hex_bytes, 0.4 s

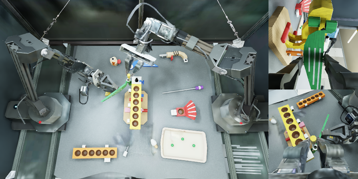R -23 622 278, -35 71 -61, -87 -1 49, 13. L -92 725 245, 81 1 -59, 5 -100 4, 37. Camera 828, 0 95 32, 100 0 0

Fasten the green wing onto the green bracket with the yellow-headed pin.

7C080A80E7EB80180CFFF8007F97FF800800800FFF
